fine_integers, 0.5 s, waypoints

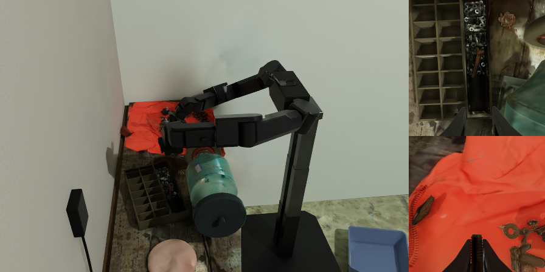R 543 -178 70, 56 14 -82, 29 -96 3, 11. L 550 289 262, 8 -36 -93, -98 -20 0, 24. Camera 559 1501 1177, -10 -82 -56, -99 12 0
54315,-17768,6994,-29058,-4362,-9217,1094,55018,28922,26230,22281,-18118,4326,2438

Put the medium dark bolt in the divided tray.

57153,-1294,9352,-25343,-13185,-10148,0,55030,28917,26210,22285,-18111,4329,2580
